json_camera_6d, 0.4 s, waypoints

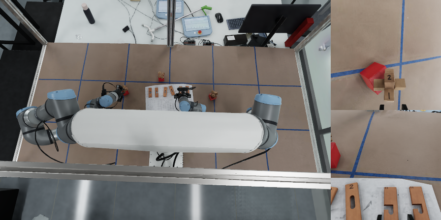R 140 -142 1690, 2 -39 92, 100 -4 -4, 39. L -347 -154 1615, 18 -32 93, 2 -94 -33, 28. Camera 1635, -1 -30 -95
{"right": {"position": [0.140, -0.142, 1.690], "rotation": [-0.050, -0.922, -0.385, 0.999, -0.038, -0.037], "gripper": 0.039}, "left": {"position": [-0.347, -0.154, 1.615], "rotation": [-0.984, -0.079, 0.162, 0.022, -0.945, -0.327], "gripper": 0.028}}

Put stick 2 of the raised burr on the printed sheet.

{"right": {"position": [0.140, -0.142, 1.689], "rotation": [-0.049, -0.921, -0.386, 0.999, -0.038, -0.037], "gripper": 0.038}, "left": {"position": [-0.334, -0.166, 1.666], "rotation": [-0.988, -0.063, 0.139, 0.008, -0.930, -0.369], "gripper": 0.028}}
